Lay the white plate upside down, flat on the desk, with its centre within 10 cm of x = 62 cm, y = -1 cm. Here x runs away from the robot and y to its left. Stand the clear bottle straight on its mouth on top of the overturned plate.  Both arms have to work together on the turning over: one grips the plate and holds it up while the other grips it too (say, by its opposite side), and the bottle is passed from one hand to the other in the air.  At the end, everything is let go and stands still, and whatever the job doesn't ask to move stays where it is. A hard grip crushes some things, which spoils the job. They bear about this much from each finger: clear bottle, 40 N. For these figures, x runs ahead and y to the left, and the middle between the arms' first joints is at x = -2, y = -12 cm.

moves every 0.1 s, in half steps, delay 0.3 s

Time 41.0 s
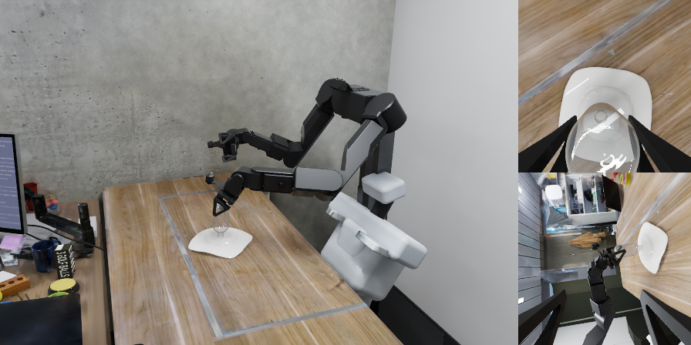C520 R463651726480511403510599509084e542670795 L462682641449585514527501596062e564645621

hold
hold
hold
L507492499
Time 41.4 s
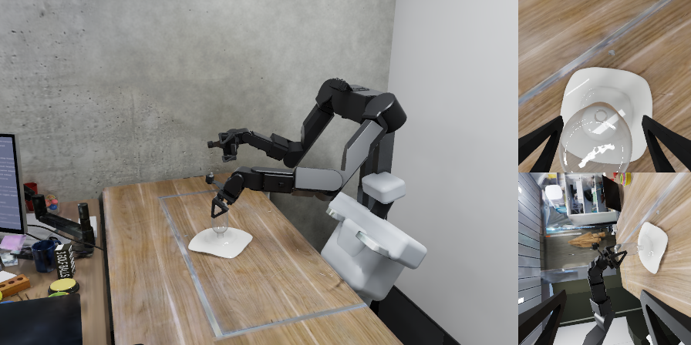C520 R463651726480511403510599509084e542670795 L462682641448585514527501596089e564645621

L512484497
L531464495502502505500
L547444484502500510500
L555448477503500517500
L546460486504502520500
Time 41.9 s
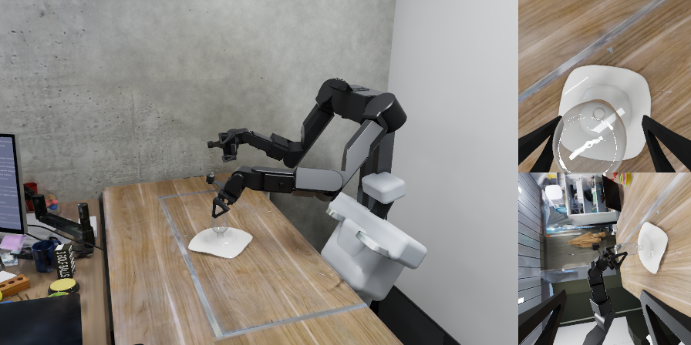C520 R463651726480511403510599509084e542670795 L464682641450585514527500596089e566646621

L540472494504502515500
L532474497503502512500
L525474494503500512500
L519478493502500510500
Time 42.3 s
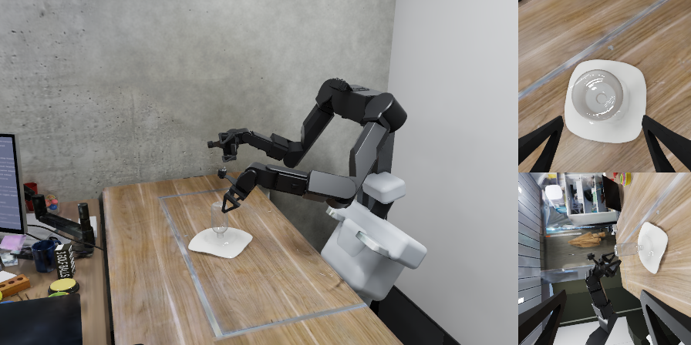C520 R463651726480511403510599509084e542670795 L473676638444581515527500596089e576650615

L519486493501500507500
L516484494501500507500
L519486493503500508500
L517486492503500508500
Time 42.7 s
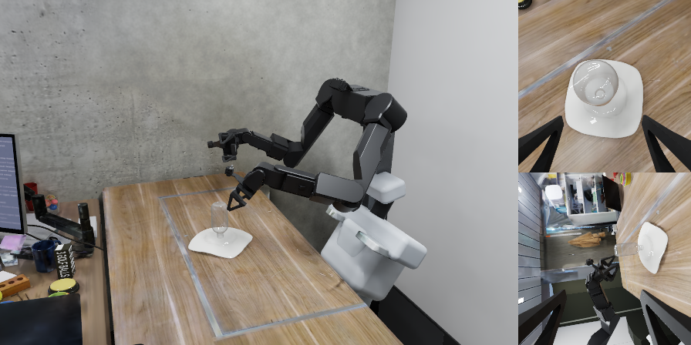C520 R463651726480511403510599509084e542670795 L477673637439578517527501596089e582653613

L519486491501500507500
L513486495
L508488497
L503488497
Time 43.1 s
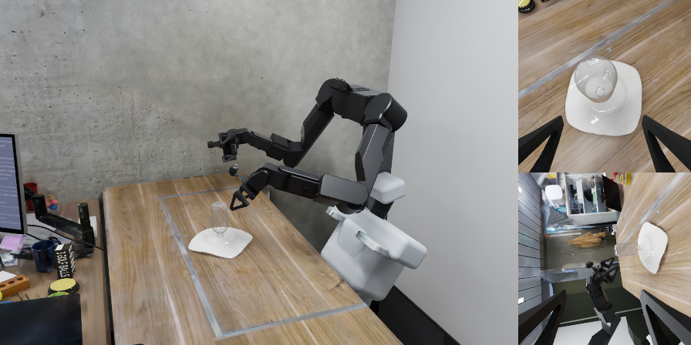C520 R463651726480511403510599509084e542670795 L480673636437576517527501596089e585654612

L503490497
L503490497
L503490497
L503492497
L502496496
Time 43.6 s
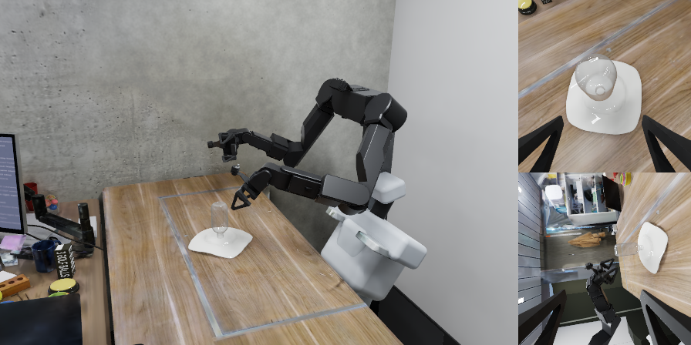C520 R463651726480511403510599509084e542670795 L481672636436575517527501596089e586654612

L501500498
hold
hold
hold
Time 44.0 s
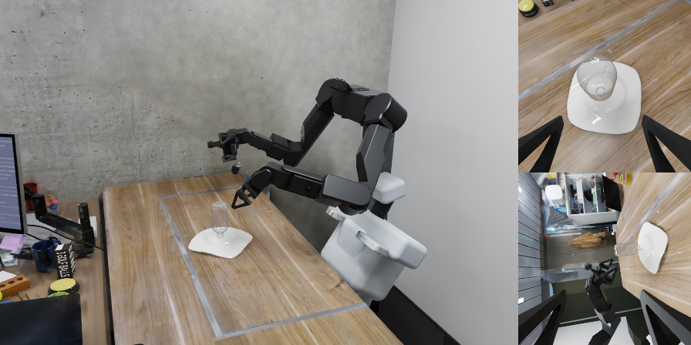C520 R463651726480511403510599509084e542670795 L481671636435574518527501596089e587654611

hold
hold
hold
hold
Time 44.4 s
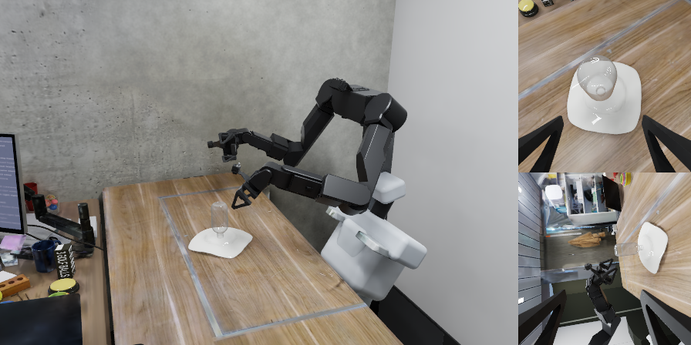C520 R463651726480511403510599509084e542670795 L481671636435574518527501596089e587654611

hold
hold
hold
hold
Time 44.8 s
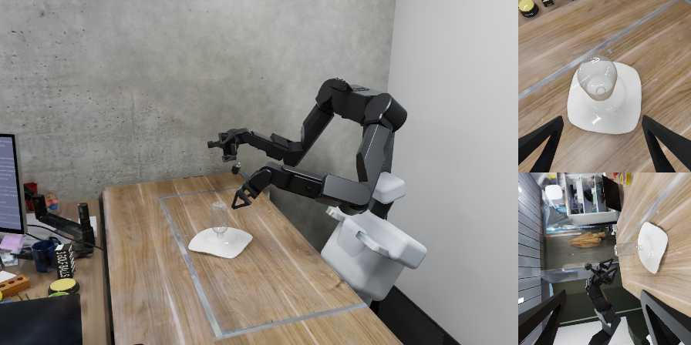C520 R463651726480511403510599509084e542670795 L481671636435574518527501596089e587654611

hold
